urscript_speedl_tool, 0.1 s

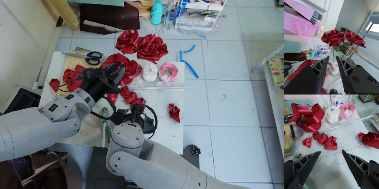R -17 672 151, 8 84 53, 96 8 -28, 71. L -70 562 298, 59 21 78, 79 -34 -51, 27. Camera 734, 1 95 32, 100 -1 0

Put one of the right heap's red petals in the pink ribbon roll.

speedl(in_tool([0.002, -0.006, 0.026, -0.01, 0.04, -0.15]), a=5) # right
rq_move(32) # right
speedl(in_tool([0.000, 0.000, 0.000, 0.00, 0.00, 0.00]), a=5) # left
rq_move(168) # left
